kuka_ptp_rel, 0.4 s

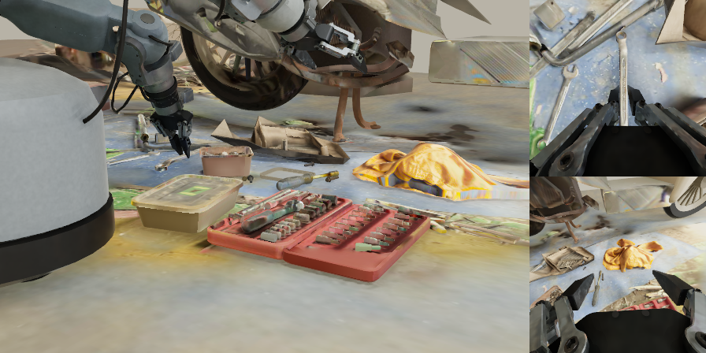R joints -90 65 21 116 21 -26 9, 426 -204 228, 82 13 -56, 16 -99 1, 101. L joints 74 -77 -6 -89 -56 17 -58, 360 217 19, 41 27 -87, 54 -84 -1, 14. Camera -250 -919 313, 57 78 -26, 81 -59 0

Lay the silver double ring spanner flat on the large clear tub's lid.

L: PTP_REL {A1 1.10, A2 2.65, A3 0.30, A4 -11.21, A5 -4.65, A6 3.92, A7 -8.56}
L: GRIP(0.0)
